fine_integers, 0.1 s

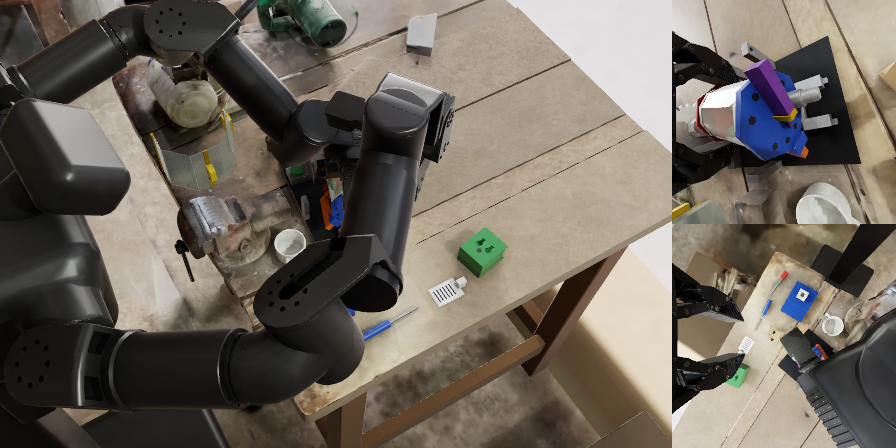R 516 -138 280, 5 2 -100, 84 54 5, 47. L 544 99 65, 16 35 -92, -93 36 -2, 72. Camera 103 -640 1211, 27 47 -84, 87 -49 0
51620,-13837,27991,14888,27276,613,4711,54400,9893,6478,-15783,23012,2855,7206

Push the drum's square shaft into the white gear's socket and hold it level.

51635,-13819,27999,14890,27260,607,4764,54459,10151,6661,-15849,22890,2758,3095
